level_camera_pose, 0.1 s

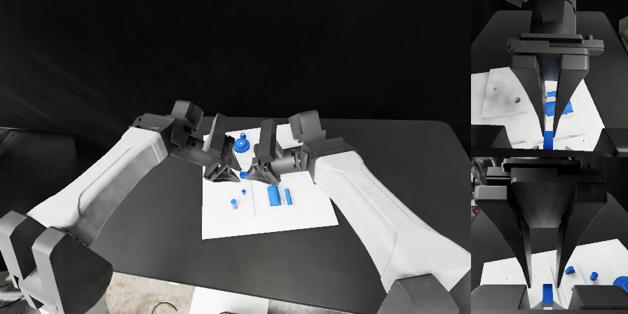R -17 487 254, -90 42 14, 15 1 99, 9. L -54 475 255, 83 55 -11, -13 -1 -99, 31. Camera 598, -10 83 55, 99 12 0
R496622314410542514515501599009 L486619314583555489487499401031

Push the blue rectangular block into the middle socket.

R496622314410542514515501599000 L488620315584553488487499401032
